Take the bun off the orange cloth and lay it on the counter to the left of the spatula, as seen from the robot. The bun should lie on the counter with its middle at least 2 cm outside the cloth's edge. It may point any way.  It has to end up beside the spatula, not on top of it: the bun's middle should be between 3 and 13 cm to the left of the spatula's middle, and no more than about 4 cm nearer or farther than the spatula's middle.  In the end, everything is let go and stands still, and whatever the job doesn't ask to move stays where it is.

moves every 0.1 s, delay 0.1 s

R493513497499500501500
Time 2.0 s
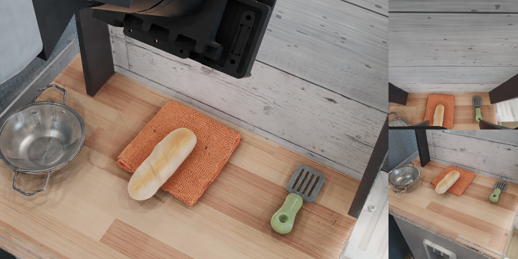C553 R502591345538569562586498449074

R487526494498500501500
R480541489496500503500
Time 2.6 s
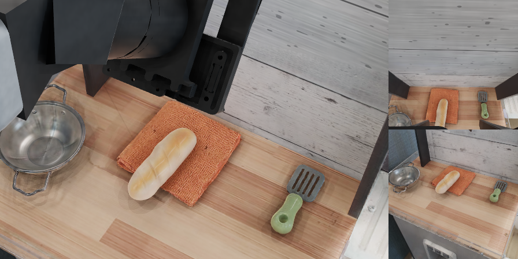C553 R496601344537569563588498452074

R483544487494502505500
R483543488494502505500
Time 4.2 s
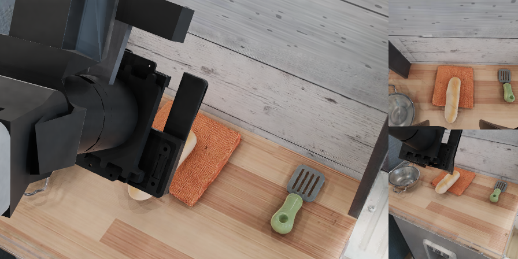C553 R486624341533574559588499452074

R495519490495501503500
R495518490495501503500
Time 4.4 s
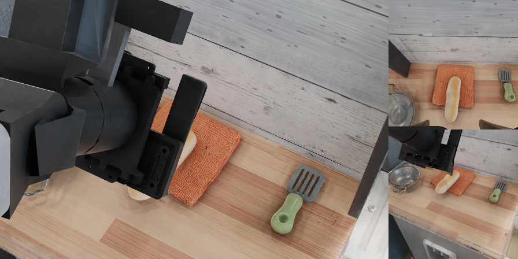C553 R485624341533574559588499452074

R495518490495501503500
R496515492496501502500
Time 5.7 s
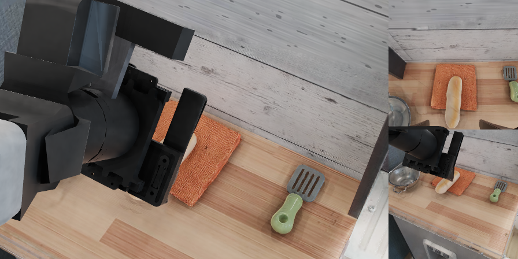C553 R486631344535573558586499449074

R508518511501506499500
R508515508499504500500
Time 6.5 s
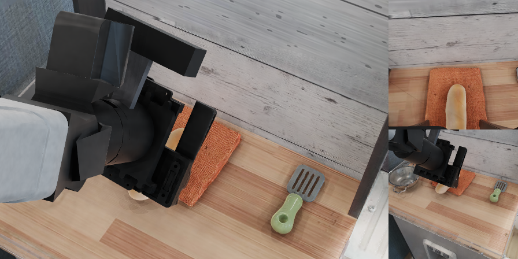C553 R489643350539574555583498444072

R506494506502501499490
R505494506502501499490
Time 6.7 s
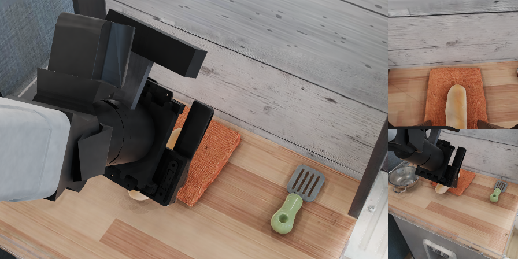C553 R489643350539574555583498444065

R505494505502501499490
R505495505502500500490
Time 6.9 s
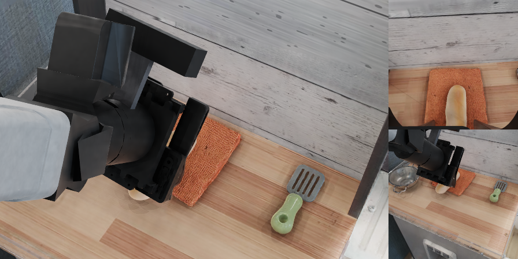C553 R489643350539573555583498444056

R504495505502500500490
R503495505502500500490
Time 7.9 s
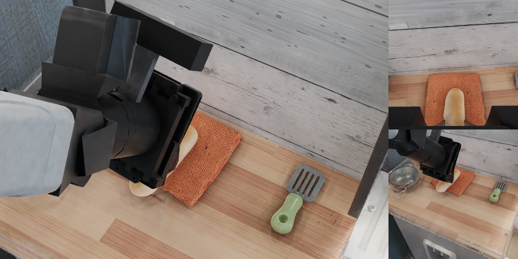C553 R490642351540572556582499443026

R500495502500500500495
R501490504500499500505
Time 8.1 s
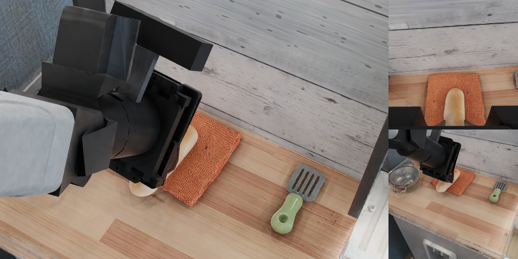C553 R490642351540572556582499443025

R504484505
R506481504
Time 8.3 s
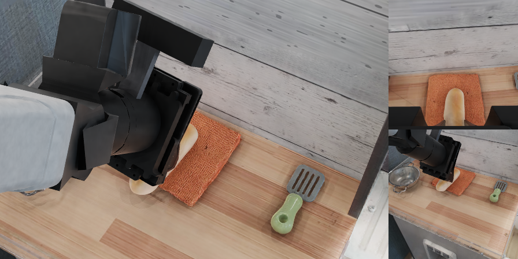C553 R491641352540573556582498443025

R505485502
R502488502
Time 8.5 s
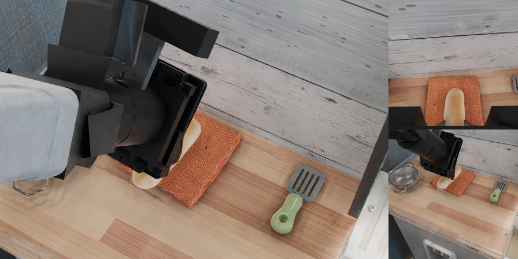C553 R492639352540573555582498443025

R500490502
R500491501
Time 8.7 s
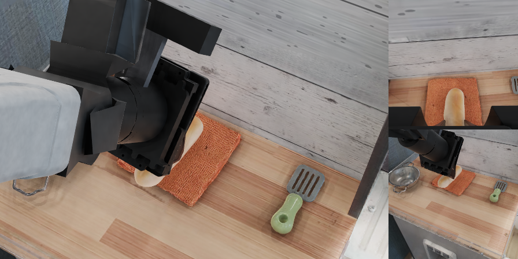C553 R492639352540573555582498443025

R500491501
R500491501
R500492501
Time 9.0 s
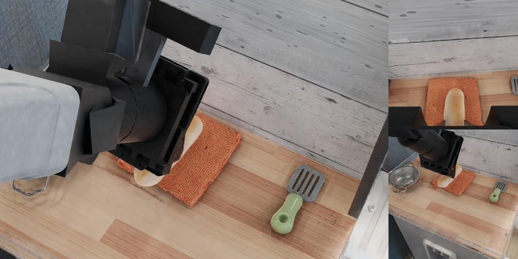C553 R492638352540573556582499443025

R500496501
hold
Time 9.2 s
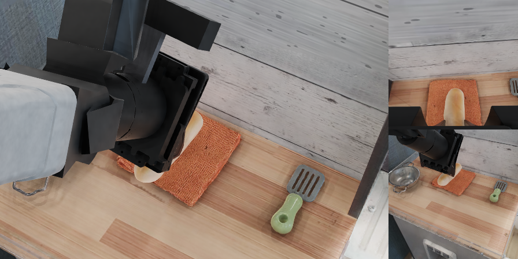C553 R492637353540572557582499443025

hold
hold
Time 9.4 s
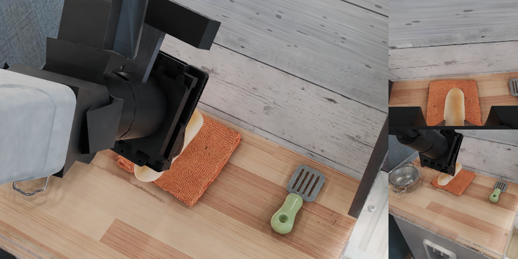C553 R492637353540572557582499443025

R514497495
R528495490500499500500
R531494490
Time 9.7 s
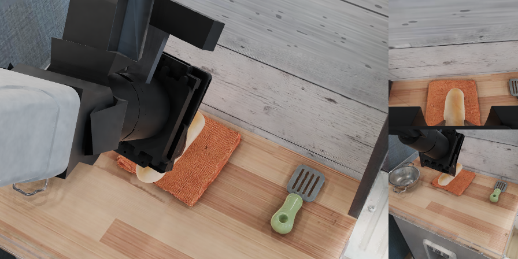C553 R494637352540572556582500443025

R531497490500496499500
R528500491500494500500
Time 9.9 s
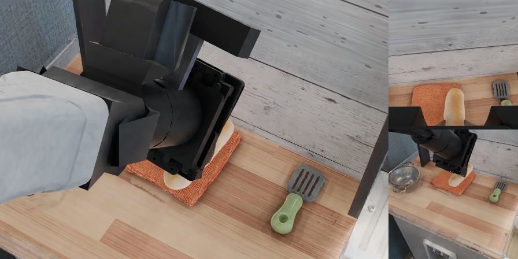C553 R501635349541572556581499441025

R527503491499494500500
R520509495499494500500
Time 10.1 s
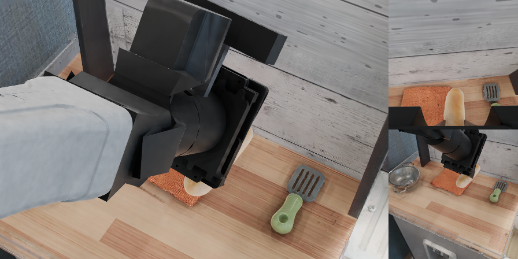C553 R506635347541572556581499442025

R512516498499495501500
R508522498498496502500
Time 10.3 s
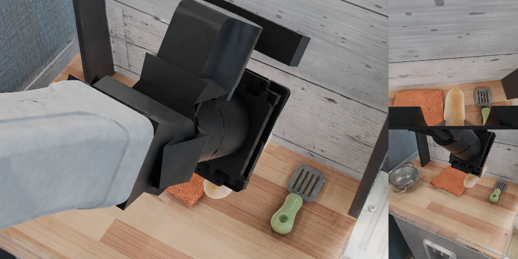C553 R510634346540571558583499444025

R505523496498497502500
R503522495497498502500
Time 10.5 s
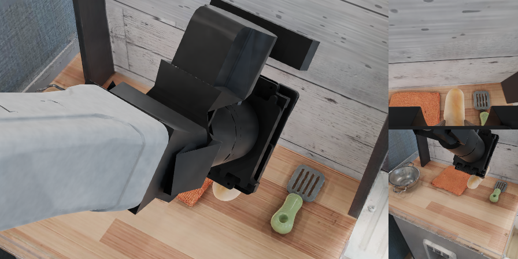C553 R512636346540570559583499445025

R501522493497498502500
R499525492496499503500
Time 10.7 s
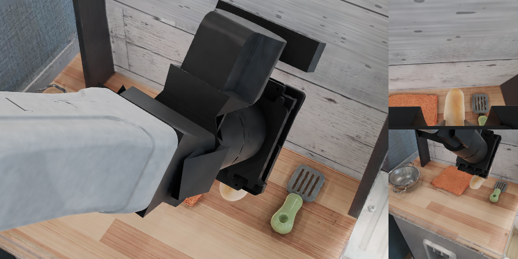C553 R513636347540570560584499445025

R497526492496500503500
R495529491495500503500
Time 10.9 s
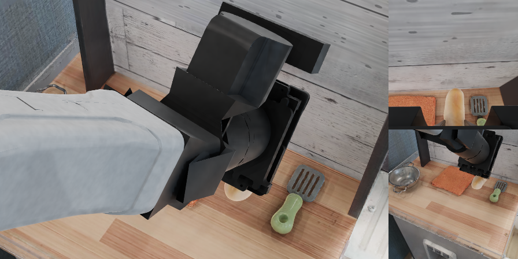C553 R515637347540569560584499446025

R493528490495500504500
R492527488495500504500
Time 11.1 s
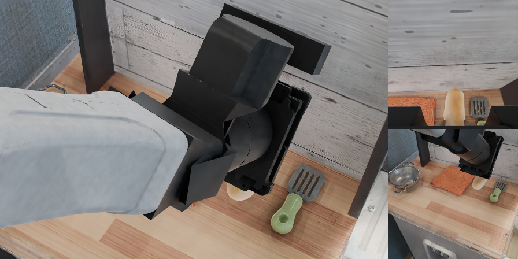C553 R515638348540569561584499446025

R492524488495500504500
R493523489495500504500
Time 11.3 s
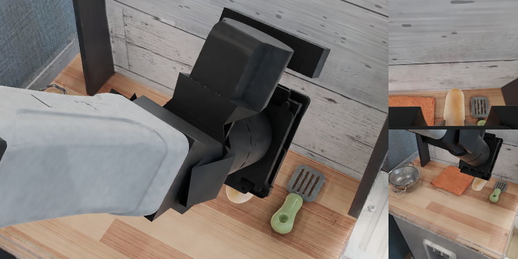C553 R515639348540569561584499446025

R493522489495500504500
R493522489495500504500
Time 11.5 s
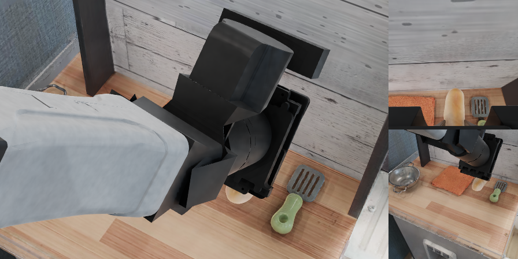C553 R515639347539569560584499446025

R494518490496500503500
R496510495
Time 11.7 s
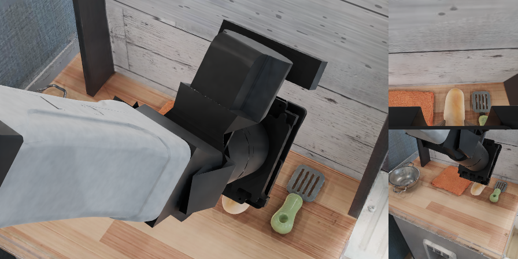C553 R514642346538572558584499446025

R499503499
hold
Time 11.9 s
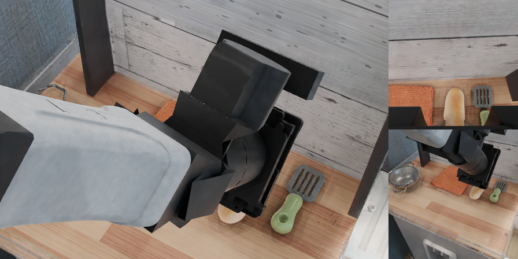C553 R513644345537573558584500446025

hold
hold
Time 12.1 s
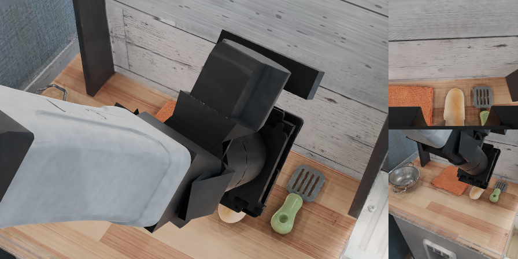C553 R513644345537573558584500446025

R500500500500500500531
R500500500500500500531
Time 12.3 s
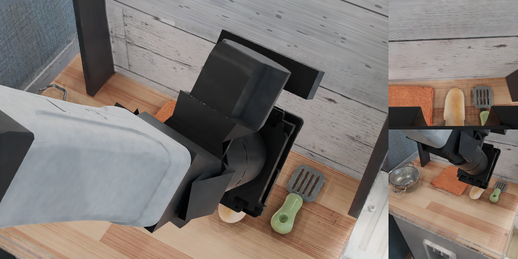C553 R513644345537573558584500446031

R500500500500500500519
hold
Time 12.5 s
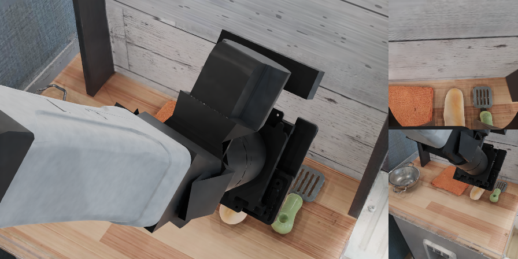C553 R513644345537573558584500446057

hold
hold
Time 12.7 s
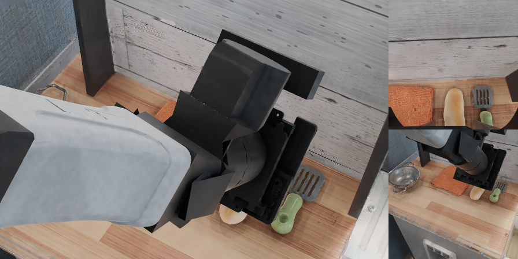C553 R513644345537573558584500446056

hold
R501496501
R502492502
R502480503
R504466505
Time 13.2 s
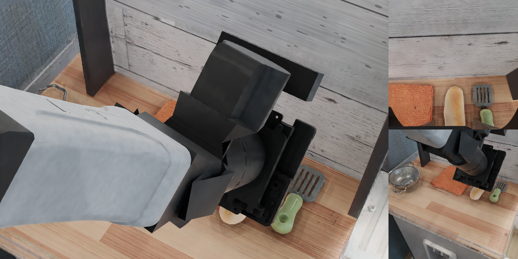C553 R512645344536575556584500446056

R503450503504500496500
R502437500508500494500
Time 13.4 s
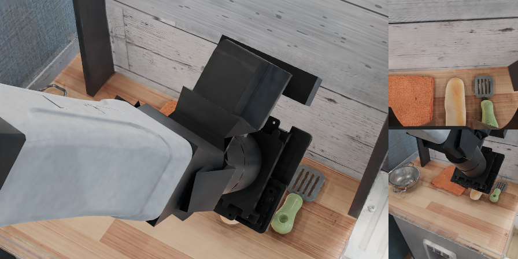C553 R510644341533578553584500446056

R499443494508500494518
R497453491507500495518
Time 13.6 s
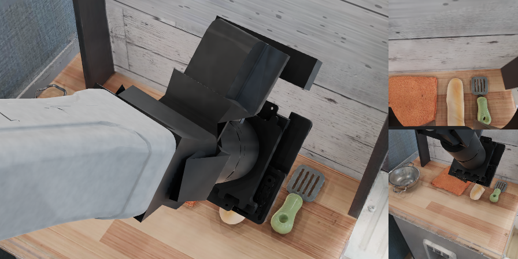C553 R509636340534577554584500446061

R499468495505500496507
R501478500504500497500
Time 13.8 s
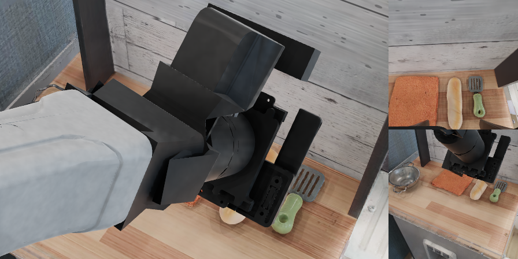C553 R509631338536575556584500446074

R502486502503500498500
R502488502
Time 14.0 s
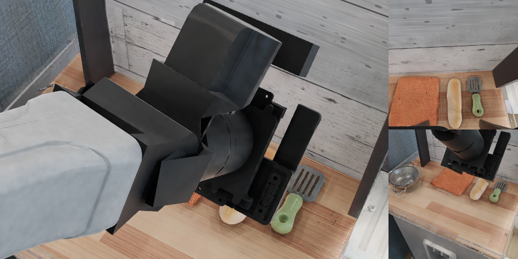C553 R508629338536574556584500446074

R502488502
R502488502
R502488502
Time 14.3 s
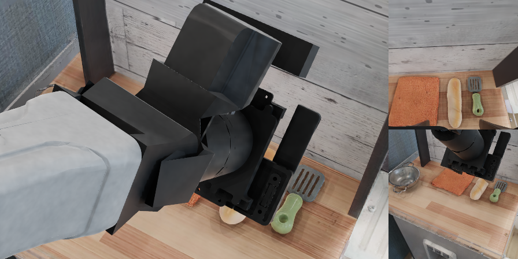C553 R508629337536574557584500446074

R503490503
R503492503
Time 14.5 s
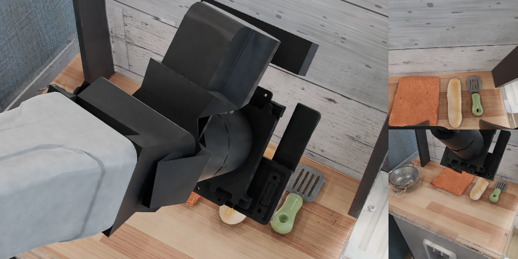C553 R508628337537573557584500446074

R502494503
R501497502
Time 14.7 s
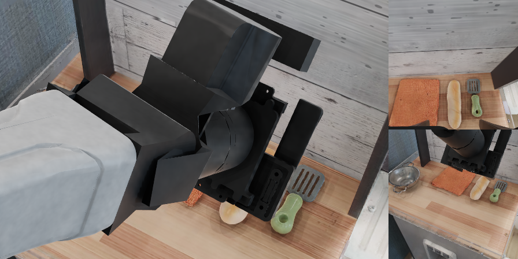C553 R509627338537573558584500446074

hold
hold
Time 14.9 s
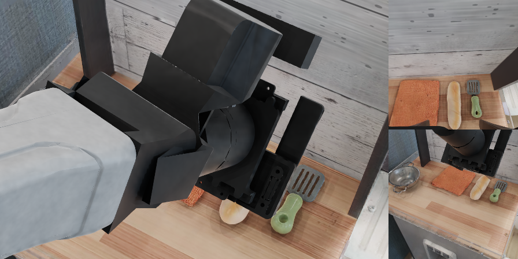C553 R509627338537572558584500446074

hold
hold
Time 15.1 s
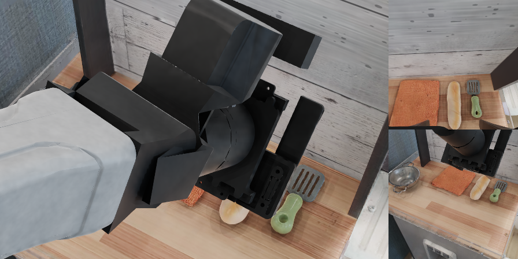C553 R509627338537572558584500446074

hold
hold
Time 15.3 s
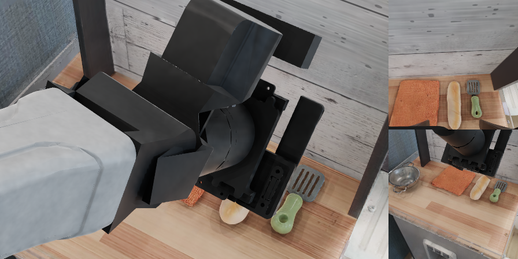C553 R509627338537572558584500446074

hold
hold
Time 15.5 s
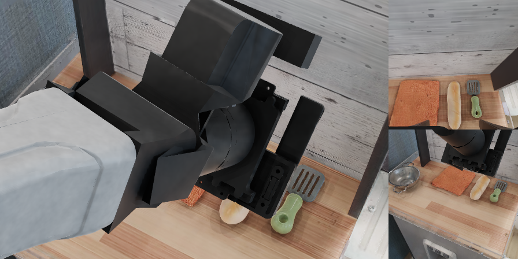C553 R509627338537572558584500446074

hold
hold
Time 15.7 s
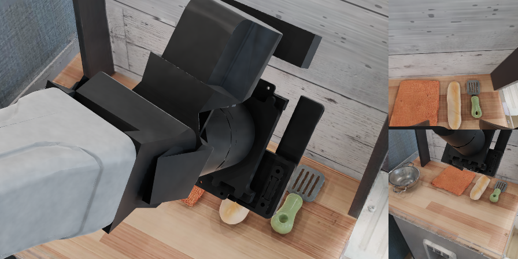C553 R509627338537572558584500446074

hold
hold
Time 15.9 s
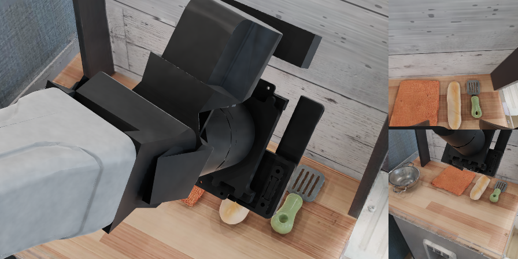C553 R509627338537572558584500446074

done
